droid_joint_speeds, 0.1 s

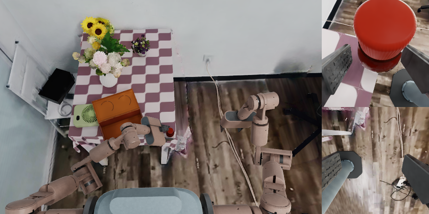R joints -53 66 90 -104 30 138 10, 427 -414 130, 2 -1 -100, -2 -100 1, 82. L joints -114 -105 149 -85 -21 70 11, 438 -97 51, 17 -62 -77, -97 -26 -1, 65. Camera 6 -26 1285, 43 -2 -90, -2 -100 1

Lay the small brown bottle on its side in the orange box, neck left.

[0.00, 0.00, 0.00, 0.00, 0.00, 0.00, 0.00, 0.00, -0.05, 0.06, 0.09, 0.02, -0.06, -0.05, -0.06, 0.30]
